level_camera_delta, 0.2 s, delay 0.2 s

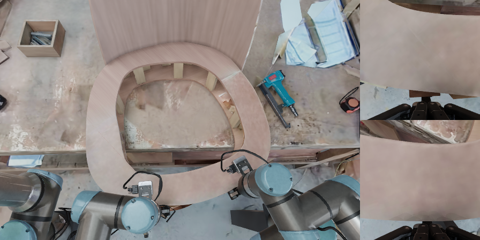R 232 861 59, 0 100 -1, 89 0 45, 0. L -76 866 -18, 0 100 0, 100 0 9, 0. Camera 999, 2 94 35, 100 -2 0

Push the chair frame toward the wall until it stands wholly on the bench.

R495496515501500500500 L497498514500500500501
